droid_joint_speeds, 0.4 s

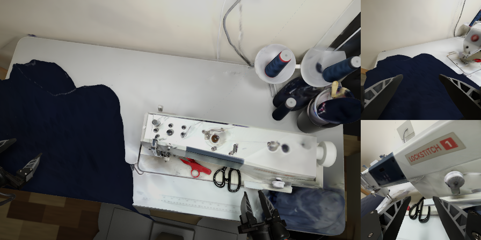R joints -154 -82 107 -120 35 -10 33, 225 -224 105, 92 32 -21, 22 -90 -39, 51. L joints 129 -75 -151 -121 -8 29 -71, 254 416 182, 77 -28 -57, -36 -93 -2, 82. Camera 164 -26 985, 28 4 -96, 14 -99 0

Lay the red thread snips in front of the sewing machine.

[0.28, 0.41, -0.23, -0.14, -0.83, 0.46, -0.02, 0.53, 0.00, 0.00, 0.00, 0.00, 0.00, 0.00, 0.00, 0.00]
